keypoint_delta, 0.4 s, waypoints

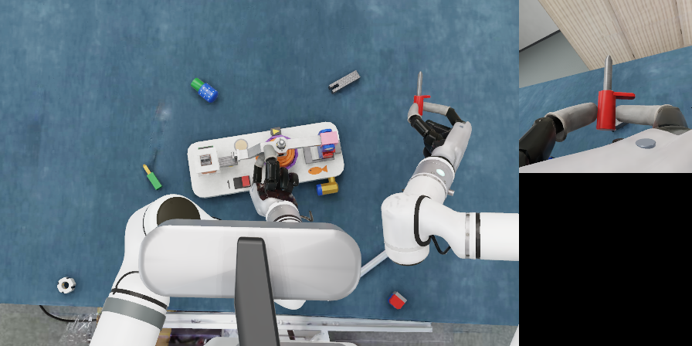R 275 911 258, -39 28 87, 85 48 23, 15, tips 0 97 119, -16 112 149, -14 79 81, -30 80 71, -46 83 61. L 15 990 202, -19 -6 98, -19 98 3, 10, tips -2 95 116, 20 108 143, 18 80 82, 34 81 71, 54 79 71. Camera 1120, 0 99 15, 100 0 0

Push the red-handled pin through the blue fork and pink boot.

R433512445481532473450525463t500500501i500500500l500500500 L499503496502495500498513501t500500501i500500500
